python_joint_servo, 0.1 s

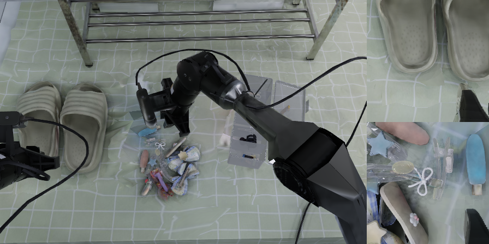R joints 39 139 -124 15 68 -73, 375 87 50, 3 30 -95, 94 32 13, 17. L joints 21 56 -39 -16 48 24, 237 336 168, 51 0 -86, 2 -100 1, 20. Camera 9 49 761, 45 0 -89, -1 -100 0
right.servo_j([0.688, 2.422, -2.166, 0.265, 1.181, -1.278])
right.gripper.move(0.017)
left.servo_j([0.360, 0.969, -0.681, -0.280, 0.846, 0.412])
left.gripper.move(0.020)

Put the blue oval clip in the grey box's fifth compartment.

right.servo_j([0.701, 2.425, -2.185, 0.259, 1.170, -1.259])
right.gripper.move(0.018)
left.gripper.move(0.019)
